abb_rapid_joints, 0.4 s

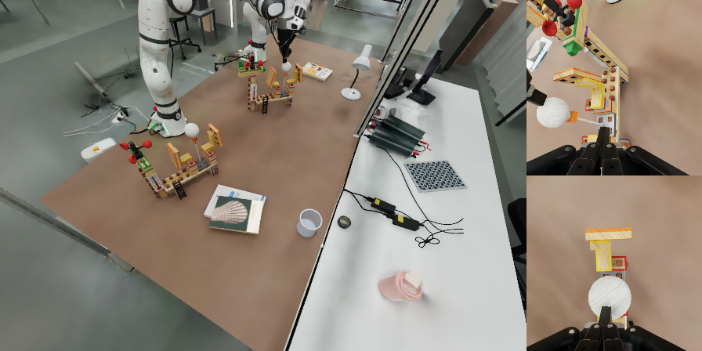R joints 52 17 -2 -93 1 119 2, 433 8 298, 11 11 -99, 76 -65 1, 0. L joints -65 -19 28 -146 -47 146 139, 370 153 295, -1 -69 -72, -66 55 -51, 0. Camera 865 -1173 860, -23 55 -80, 89 46 6
T_ROB_R: MoveAbsJ [52.0,17.4,-1.6,-93.3,1.3,118.9,1.6], vmax, fine, tool0;
T_ROB_R: g_MoveTo 0.3;
T_ROB_L: MoveAbsJ [-65.1,-19.0,27.7,-146.0,-47.4,146.1,139.2], vmax, fine, tool0;
T_ROB_L: g_MoveTo 0.4;

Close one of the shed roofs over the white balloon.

T_ROB_R: MoveAbsJ [51.3,20.3,-0.9,-101.2,1.4,130.4,1.3], vmax, fine, tool0;
T_ROB_R: g_MoveTo 0.0;
T_ROB_L: MoveAbsJ [-63.0,9.9,40.7,-122.5,-69.3,117.0,137.8], vmax, fine, tool0;
T_ROB_L: g_MoveTo 0.3;
